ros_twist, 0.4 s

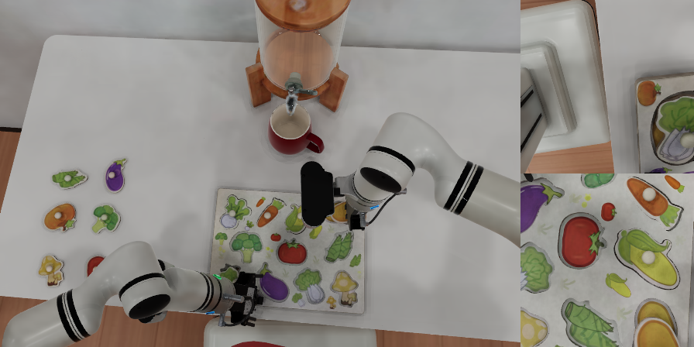R 313 -113 43, 0 0 -100, 100 2 0, 13. L 149 67 16, -7 -39 -92, 98 -18 1, 0. Camera 156 18 836, 28 5 -96, 0 -100 -5

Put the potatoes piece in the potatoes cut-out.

right_twist: {linear: {x: 0.007, y: 0.016, z: -0.032}, angular: {x: 0.00, y: 0.00, z: -0.06}}
right_gripper: {position: 0.000}
left_twist: {linear: {x: 0.000, y: 0.000, z: 0.000}, angular: {x: 0.00, y: 0.00, z: 0.00}}
left_gripper: {position: 0.000}
